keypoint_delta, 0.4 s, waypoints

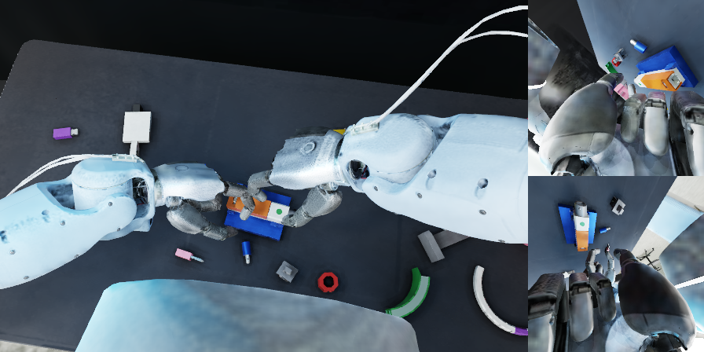R 20 614 165, -22 95 -23, 68 -2 -74, 39, tips -56 -69 199, -52 -115 200, -27 -76 98, -7 -80 92, 11 -87 83. L -43 683 155, 56 70 -45, 50 15 86, 20, tips -45 82 195, -45 109 195, -22 76 100, -3 78 94, 16 85 83. Camera 773, 0 94 33, 100 0 0

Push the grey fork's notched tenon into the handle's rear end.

R517571446505503496526505507t500500500i500500500 L492498507501500502497499495i500499500
